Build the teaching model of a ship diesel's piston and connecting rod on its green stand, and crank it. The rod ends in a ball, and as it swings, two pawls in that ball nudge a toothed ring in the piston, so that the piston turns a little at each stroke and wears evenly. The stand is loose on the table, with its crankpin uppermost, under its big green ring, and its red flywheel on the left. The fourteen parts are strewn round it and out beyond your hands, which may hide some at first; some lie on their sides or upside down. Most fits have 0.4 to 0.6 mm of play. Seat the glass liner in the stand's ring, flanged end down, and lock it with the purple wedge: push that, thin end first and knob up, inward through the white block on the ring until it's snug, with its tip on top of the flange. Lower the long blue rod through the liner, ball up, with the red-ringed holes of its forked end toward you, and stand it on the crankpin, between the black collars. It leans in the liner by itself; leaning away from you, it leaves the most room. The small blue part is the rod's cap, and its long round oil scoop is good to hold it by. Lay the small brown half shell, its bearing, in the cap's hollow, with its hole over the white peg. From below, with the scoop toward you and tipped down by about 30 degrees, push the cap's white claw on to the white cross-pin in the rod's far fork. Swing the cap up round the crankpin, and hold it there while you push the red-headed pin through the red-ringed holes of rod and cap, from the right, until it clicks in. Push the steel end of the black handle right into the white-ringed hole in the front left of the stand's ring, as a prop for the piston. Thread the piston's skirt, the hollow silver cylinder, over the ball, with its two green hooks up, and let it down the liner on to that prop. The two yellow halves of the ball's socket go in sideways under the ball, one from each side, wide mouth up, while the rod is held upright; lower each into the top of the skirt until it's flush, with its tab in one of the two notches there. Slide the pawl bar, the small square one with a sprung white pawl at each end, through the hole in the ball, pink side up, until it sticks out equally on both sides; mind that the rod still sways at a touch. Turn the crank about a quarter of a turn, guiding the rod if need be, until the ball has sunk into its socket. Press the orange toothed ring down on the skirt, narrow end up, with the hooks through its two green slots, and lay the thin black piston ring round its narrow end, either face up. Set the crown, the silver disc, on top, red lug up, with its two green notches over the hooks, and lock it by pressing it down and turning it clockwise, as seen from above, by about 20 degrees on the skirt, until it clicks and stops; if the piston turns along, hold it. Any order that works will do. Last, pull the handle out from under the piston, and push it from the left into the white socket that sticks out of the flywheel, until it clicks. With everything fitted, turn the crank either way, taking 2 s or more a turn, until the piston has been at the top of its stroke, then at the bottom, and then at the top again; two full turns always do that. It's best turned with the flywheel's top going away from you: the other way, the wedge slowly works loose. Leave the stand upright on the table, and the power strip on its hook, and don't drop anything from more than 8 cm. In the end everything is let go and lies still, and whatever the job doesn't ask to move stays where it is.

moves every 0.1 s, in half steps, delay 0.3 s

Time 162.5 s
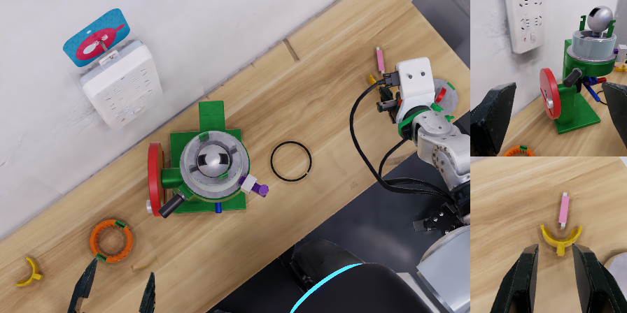C578 R567747332485567573598501520024e588702259 L463702257527503596596500473070e469673179

R499506494
R497502498
hold
hold
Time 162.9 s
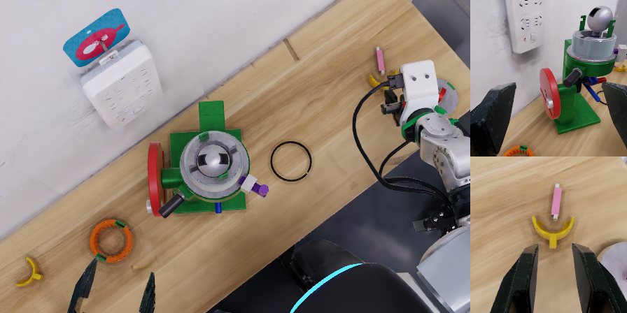C578 R568748331486568572598500518024e586704258 L463702257527503596596500473070e469673179

hold
hold
hold
R498518506
